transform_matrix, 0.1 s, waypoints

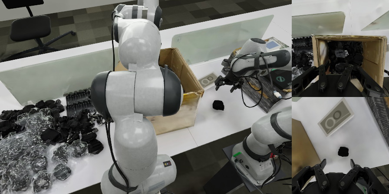R 349 -341 151, 3 12 -99, -40 -91 -12, 89. L 557 77 353, 6 -2 -100, -9 -100 2, 64. Camera -174 349 979, 59 -22 -78, -33 -94 1
right matrix: 0.917 -0.399 0.031 0.349 -0.399 -0.909 0.123 -0.341 -0.021 -0.125 -0.992 0.151; gripper: 0.089
left matrix: 0.994 -0.088 0.064 0.557 -0.087 -0.996 -0.023 0.077 0.066 0.017 -0.998 0.353; gripper: 0.064

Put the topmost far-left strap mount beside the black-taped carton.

right matrix: 0.910 -0.415 0.021 0.344 -0.414 -0.903 0.113 -0.343 -0.028 -0.112 -0.993 0.153; gripper: 0.090
left matrix: 0.996 -0.072 0.050 0.552 -0.072 -0.997 -0.006 0.079 0.050 0.002 -0.999 0.351
